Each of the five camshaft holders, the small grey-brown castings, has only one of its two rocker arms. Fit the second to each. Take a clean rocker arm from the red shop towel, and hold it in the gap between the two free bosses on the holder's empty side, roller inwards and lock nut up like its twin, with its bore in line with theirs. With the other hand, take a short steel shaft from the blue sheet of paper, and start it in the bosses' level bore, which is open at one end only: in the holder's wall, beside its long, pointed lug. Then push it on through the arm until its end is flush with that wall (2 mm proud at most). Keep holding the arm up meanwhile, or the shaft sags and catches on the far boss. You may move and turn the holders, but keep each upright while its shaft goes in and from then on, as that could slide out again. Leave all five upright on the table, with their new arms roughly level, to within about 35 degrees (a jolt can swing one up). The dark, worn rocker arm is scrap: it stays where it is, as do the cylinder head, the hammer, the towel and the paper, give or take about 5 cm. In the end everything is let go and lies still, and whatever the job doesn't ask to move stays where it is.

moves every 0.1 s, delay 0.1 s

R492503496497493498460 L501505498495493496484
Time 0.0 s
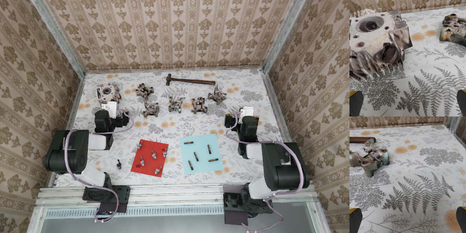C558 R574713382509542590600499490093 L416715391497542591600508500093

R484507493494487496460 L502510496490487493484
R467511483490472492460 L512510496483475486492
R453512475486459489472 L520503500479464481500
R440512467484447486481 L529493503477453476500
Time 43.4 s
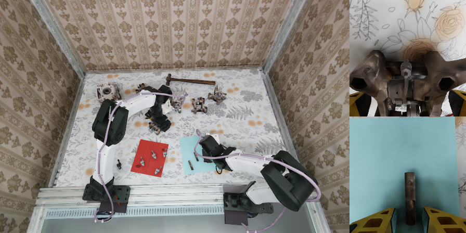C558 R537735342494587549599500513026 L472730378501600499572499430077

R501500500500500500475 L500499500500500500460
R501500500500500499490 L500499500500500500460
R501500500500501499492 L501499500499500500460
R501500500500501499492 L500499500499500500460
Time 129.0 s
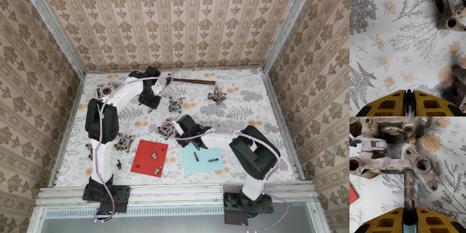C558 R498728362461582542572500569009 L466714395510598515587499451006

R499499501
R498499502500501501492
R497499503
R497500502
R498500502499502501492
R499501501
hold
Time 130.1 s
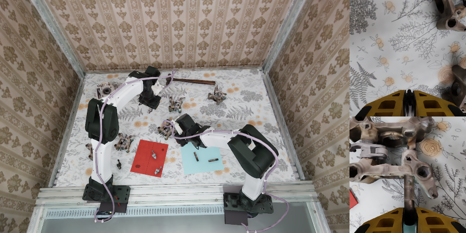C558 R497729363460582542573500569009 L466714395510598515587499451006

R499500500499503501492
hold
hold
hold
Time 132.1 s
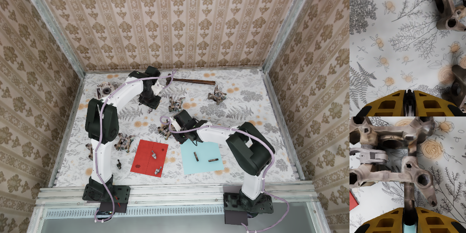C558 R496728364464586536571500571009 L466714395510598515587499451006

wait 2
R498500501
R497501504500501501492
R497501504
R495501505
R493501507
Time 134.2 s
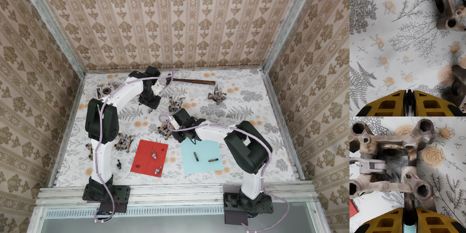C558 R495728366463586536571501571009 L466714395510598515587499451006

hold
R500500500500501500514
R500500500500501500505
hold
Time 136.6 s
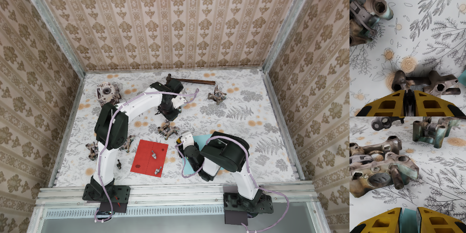C558 R500729360461533586591501541014 L490717381513598512568500426006

R504496497502502501500 L502508498
R504499496 L501507498
R504500496 L501508498
R503499497 L501508498
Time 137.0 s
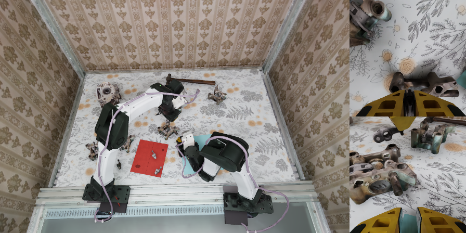C558 R501728360462532587592501540014 L490718381514598513568500427006

R501499498 L501506498
L502503499
L501502500
hold
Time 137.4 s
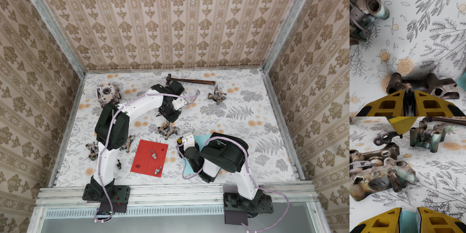C558 R501728360462532587592501540014 L490719380514598513569500427006

hold
hold
hold
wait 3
R499499502500500500486 L500502498499501501495
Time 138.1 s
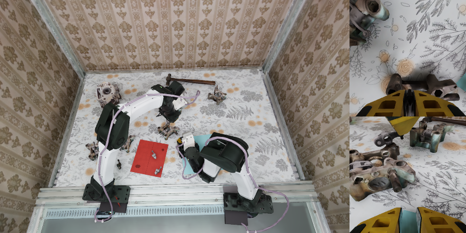C558 R501728360462532587592501540014 L490719380514598513569500427006

R498500503500500500486 L501503497498501502495
R496500504 L502505496498501503495
R495501504 L503504496498501503494
R494501505 L505501496498502502494
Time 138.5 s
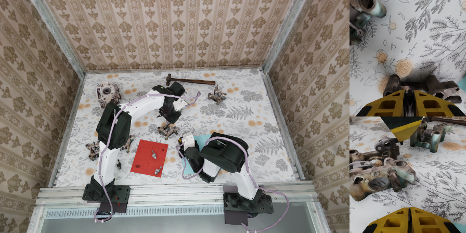C558 R501728360462532587592501540000 L491722380512599511568500427006

R493502506 L505499497498501502494
R494503506 L505499498
R495504505 L504498497
R497506504 L503498497
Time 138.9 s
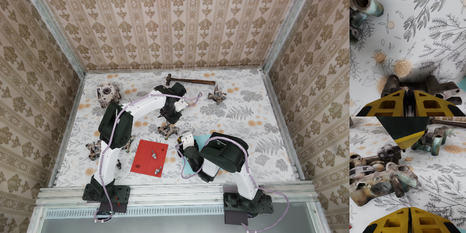C558 R500727360462530587592502540000 L491722380510599510568501427006

R497506503 L504498497
R498506503 L504498498
R498506503 L504498498
R498507502 L504498498
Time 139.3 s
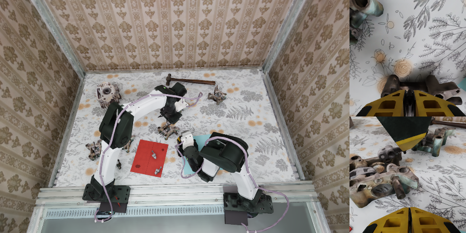C558 R500727361462530587592502540000 L491723380509599510568501426006

R500506501 L504498498
R501505501 L503498499
R501504500 L501498499
R500503500 L498497502
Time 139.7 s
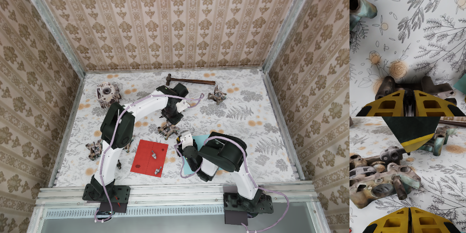C558 R499728361462531587592501540000 L492723378510599509567500426006

R500503499 L498497502
L498497502
L498497501
L498498501
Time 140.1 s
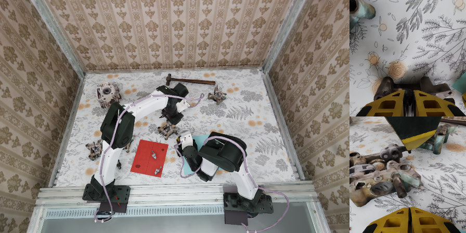C558 R499729361462531587592501540000 L493723378510599509567500426006

L498498501
L498498501
L498498501
L498498501
R498499502 L498498500
R497499504 L498498500
R495499506 L498498499
R495499508 L498498499500499500494
R497500506 L498498499
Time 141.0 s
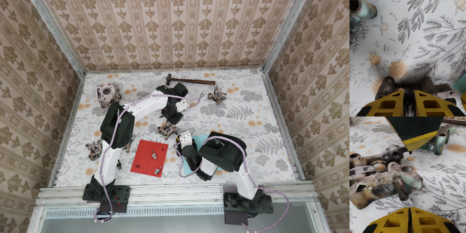C558 R498728362462531587592501540000 L492723379510599509567500426006

R500501504 L498498499
R501501503 L498498499
R501500502 L499498498
R501500503 L499498499
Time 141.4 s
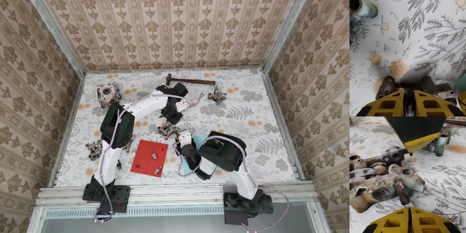C558 R498729363462532587592501539000 L492723379510599509568500426006

R501500503 L499498499
R500499502 L499498499
L499498499
L499498499
hold
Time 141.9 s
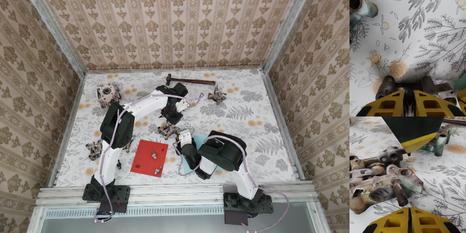C558 R498729363462532587592501539000 L492722379510599509568500427006

hold
hold
hold
hold
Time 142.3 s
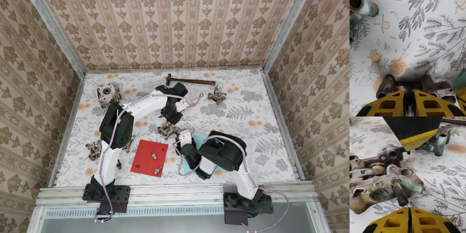C558 R498729363462532587592501539000 L492722378510599509568500427006

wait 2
L500500500500503500494
L500500500500506501494
L500502500500506501494
L500503500499505502494
L500506500498505502494
L499509500497505503494
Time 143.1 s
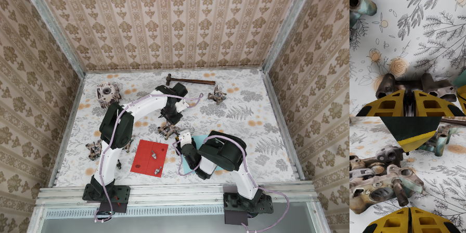C558 R498729363462532587592501539000 L491722378509599508566500425006

L501509501498505503494
L502508502499504502494
L503508503499503501494
L503509503499503501494
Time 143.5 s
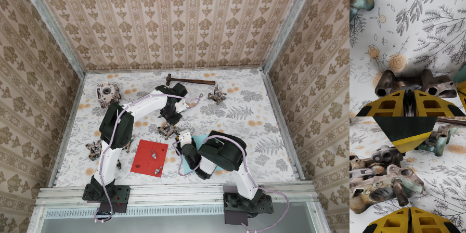C558 R498729363462532587592501539000 L491722377508599507565500424006

L503509503499503501494
L503509503499503501494
L503509503499503501494
L502509502
L501507500
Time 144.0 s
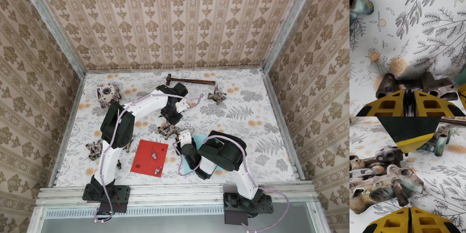C558 R498729363462532587592501539000 L491723378508599506564500423006

L500503500
hold
hold
hold
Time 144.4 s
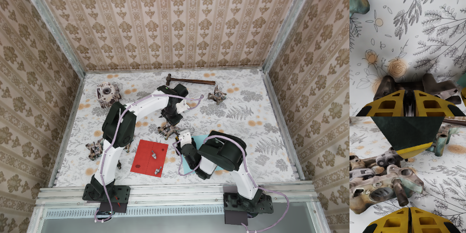C558 R498729363462532587592501539000 L491724378508600506563500422006

L500502500499499500494
L500505500499498501494
L499506500
L498508499498497502494
L498509498498496502494
L498507499498496501494
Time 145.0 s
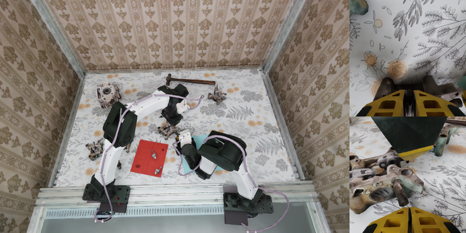C558 R498729363462532587592501539000 L492726378507600505563499422006

L498505499499496501494
L499503499499496501494
L499502499499496501494
L499502499499497501494
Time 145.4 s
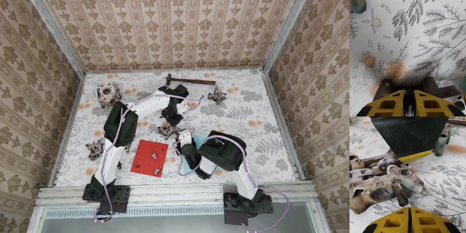C558 R498729363462532587592501539000 L492727378506600504564499423006

L498502498499497501494
L498502498
L499502499
L499502499
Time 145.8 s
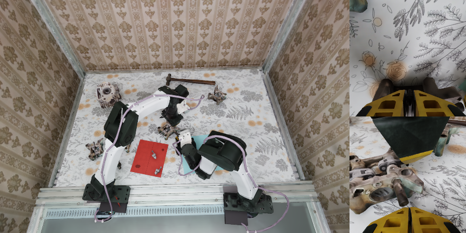C558 R498729363462532587592501539000 L491727378506600504565499424006

L499502499
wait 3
L499500500499500501494
L500500500498501502494
L500500500
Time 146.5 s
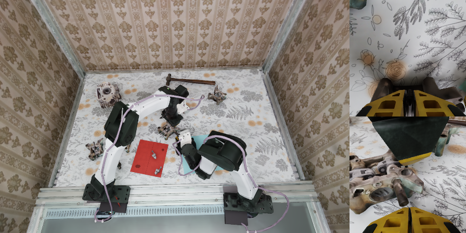C558 R498729363462532587592501539000 L491727378505600503566499425006

hold
L499499499
hold
hold
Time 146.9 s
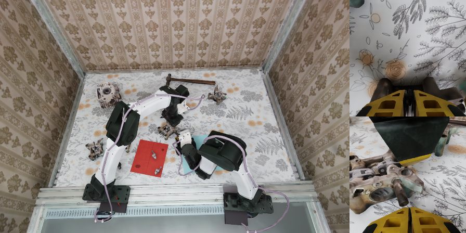C558 R498729363462532587592501539000 L491728378504600501566498425006

hold
hold
hold
hold
